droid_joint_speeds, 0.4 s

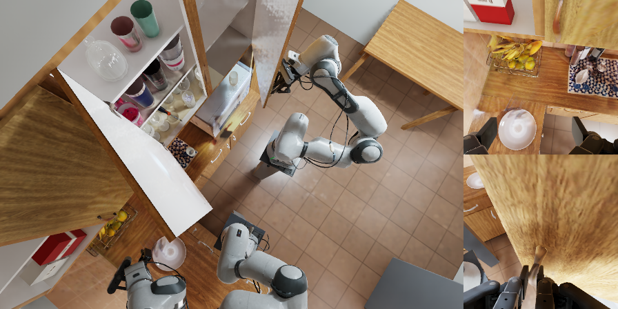R joints 3 -86 -59 -151 -24 92 -71, 194 -495 707, 38 49 -79, 78 -62 -1, 15. L joints 13 -52 23 -153 5 130 28, 350 519 780, 50 2 -87, 1 -100 -1, 89. Camera 126 84 1785, 9 -16 -98, -88 -48 0

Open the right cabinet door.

[0.04, 0.15, -0.11, 0.35, 0.01, -0.35, -0.49, 1.00, 0.00, 0.00, 0.00, 0.00, 0.00, 0.00, 0.00, 0.00]
